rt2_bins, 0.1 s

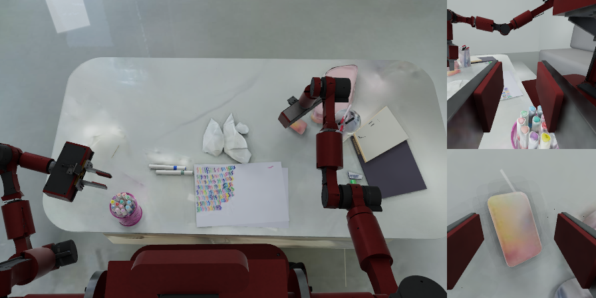R 681 -306 51, 22 1 -98, 58 -81 12, 60. L 381 290 216, -27 -96 0, -96 27 -1, 28. Camera -40 -41 1319, 43 -1 -90, -1 -100 0

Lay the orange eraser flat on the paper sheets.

0 127 126 128 134 130 127 90 128 128 128 128 128 128 181
